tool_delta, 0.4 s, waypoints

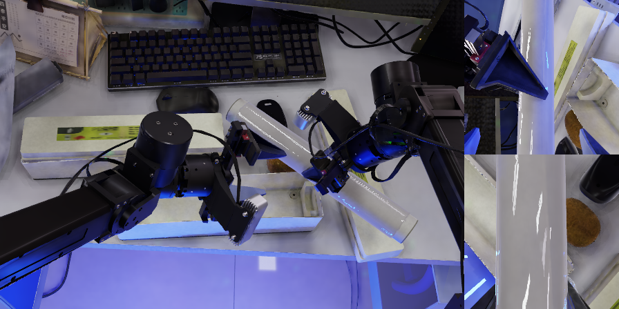R 192 707 389, -45 88 17, 62 17 77, 43. L 105 672 354, 92 33 24, -24 91 -35, 76. Camera 848, 7 87 49, 100 -8 0

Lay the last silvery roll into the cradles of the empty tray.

R515478500506501493457 L500500500500500500499
